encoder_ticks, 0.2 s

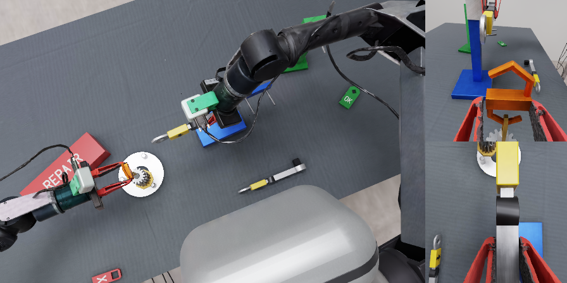R joints 47 148 -63 7 -62 -6, 395 -30 264, 0 48 -88, 100 4 2, 15. L joints -19 112 -67 105 -40 -79, 358 190 230, 2 -98 -19, -100 -3 3, 36. Camera 204 34 919, 21 -9 -97, -39 -92 0
2586,3737,1334,2126,1347,1976,15,1835,3324,1286,3243,1591,1152,36

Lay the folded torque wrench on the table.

2589,3734,1345,2123,1351,1991,0,1835,3324,1286,3243,1591,1152,0
